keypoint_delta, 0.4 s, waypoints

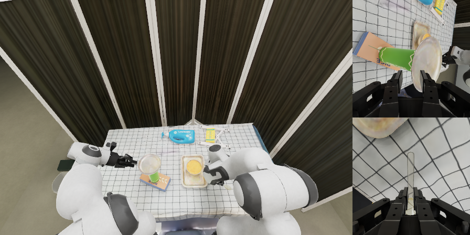R 284 1061 406, 25 94 -23, 58 4 81, 9. L -276 844 436, 73 68 11, 67 -73 8, 30. Camera 1127, -2 72 69, 100 2 0

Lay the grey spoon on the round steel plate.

R490433501509501515499499502 L470471495505493496500501496
